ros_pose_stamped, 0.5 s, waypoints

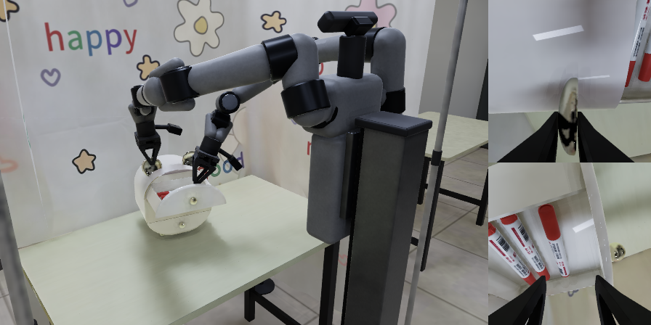R 353 201 233, 10 43 -90, -87 48 13, 43. L 531 253 257, -1 -8 -100, -95 30 -1, 16. Camera -587 808 694, 72 -61 -34, -64 -76 0
right_pose: {position: {x: 0.3532, y: 0.2012, z: 0.2334}, orientation: {x: -0.482, y: 0.847, z: 0.165, w: 0.153}}
right_gripper: {position: 0.0427}
left_pose: {position: {x: 0.5312, y: 0.2532, z: 0.2567}, orientation: {x: 0.589, y: -0.807, z: 0.030, w: 0.030}}
left_gripper: {position: 0.0162}

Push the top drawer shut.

right_pose: {position: {x: 0.3257, y: 0.2069, z: 0.2679}, orientation: {x: -0.317, y: 0.923, z: 0.117, w: 0.183}}
right_gripper: {position: 0.0439}
left_pose: {position: {x: 0.5295, y: 0.2517, z: 0.2557}, orientation: {x: 0.589, y: -0.807, z: 0.027, w: 0.035}}
left_gripper: {position: 0.0037}
